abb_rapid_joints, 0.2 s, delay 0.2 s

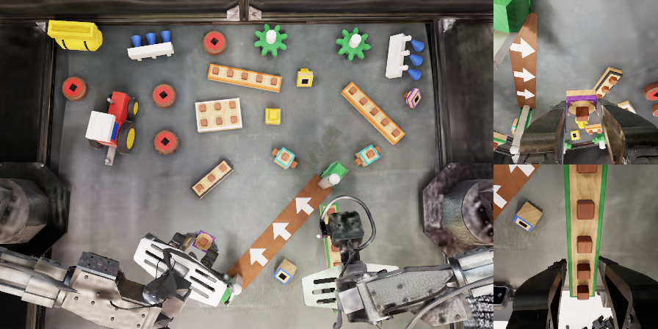R joints 20 -3 23 5 69 103, -127 -170 126, -9 -3 -100, 11 -99 2, 31. L joints -20 6 14 23 68 87, -57 73 135, 30 -18 -94, 45 89 -2, 30. Camera -6 -8 861, 12 1 -99, 0 -100 -1
T_ROB_R: MoveAbsJ [19.8,-2.6,23.4,5.4,68.7,103.0], vmax, fine, tool0;
T_ROB_R: g_MoveTo 31.3;
T_ROB_L: MoveAbsJ [-19.8,6.3,13.6,22.7,67.9,87.4], vmax, fine, tool0;
T_ROB_L: g_MoveTo 30.3;

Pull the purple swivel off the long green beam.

T_ROB_R: MoveAbsJ [25.3,-4.1,36.1,4.2,57.5,102.0], vmax, fine, tool0;
T_ROB_R: g_MoveTo 0.0;
T_ROB_L: MoveAbsJ [-15.1,12.9,15.5,27.0,58.1,89.8], vmax, fine, tool0;
T_ROB_L: g_MoveTo 0.0;
